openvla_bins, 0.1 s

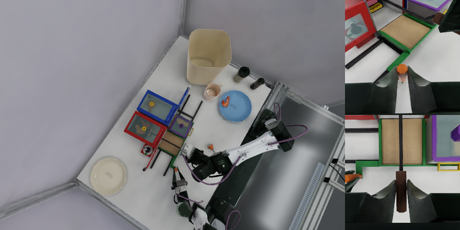R 80 200 863, -66 -22 72, 46 -87 16, 18. L 19 301 884, -24 -92 32, 97 -24 4, 16. Camera 986, 0 -18 -98

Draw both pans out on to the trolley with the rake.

128 128 130 128 129 128 0 128 128 128 128 128 128 27
